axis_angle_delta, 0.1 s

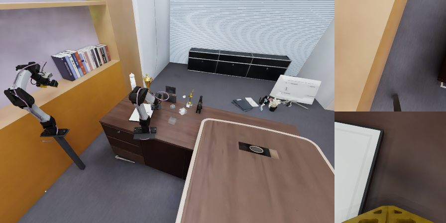R 288 -486 33, 63 3 -78, 4 -100 -1, 0. L 273 438 312, 48 -2 -87, -1 -100 1, 94. Camera -829 -583 908, 77 -1 -64, -2 -100 -1

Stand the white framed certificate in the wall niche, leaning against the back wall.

right position: -0.2 0.2 -1.5; rotation: -0.97 0.04 0.25 0.1
